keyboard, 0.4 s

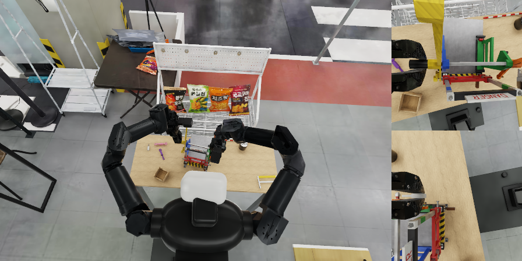R 146 1186 537, -1 100 -5, -97 0 23, 8. L -68 1185 640, 24 96 -10, -23 -4 -97, 18. Camera 1408, 2 85 52, 100 -3 0

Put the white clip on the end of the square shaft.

R> r1 w5 i1 x8 L> x18
